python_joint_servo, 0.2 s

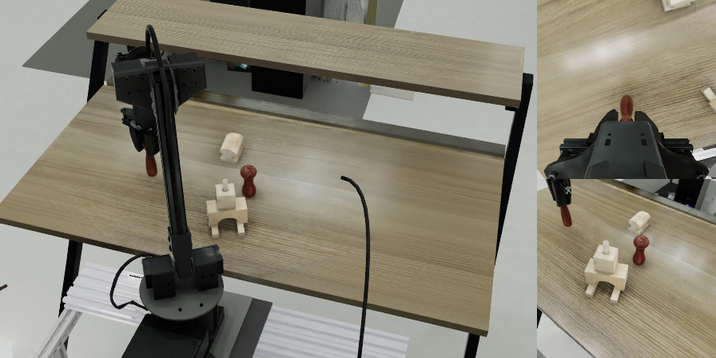R joints 34 11 17 0 62 52, 269 170 86, -1 0 -100, -34 -94 0, 17. Camera -591 -293 839, 73 22 -65, 28 -96 0
arm.servo_j([0.585, 0.196, 0.294, -0.001, 1.082, 0.902])
arm.gripper.move(0.017)

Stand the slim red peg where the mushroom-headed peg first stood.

arm.servo_j([0.584, 0.229, 0.294, 0.020, 1.073, 0.905])
arm.gripper.move(0.002)
